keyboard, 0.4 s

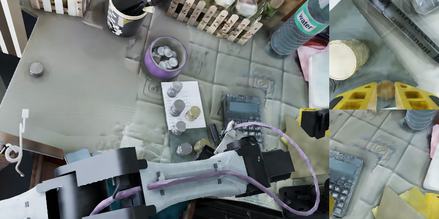R 524 571 242, -21 76 62, 94 -3 35, 93. L 294 696 118, 11 97 24, 88 2 -48, 18. Camera 722, 26 91 32, 96 -27 0

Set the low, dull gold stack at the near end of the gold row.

R> a1 L> f2 z12
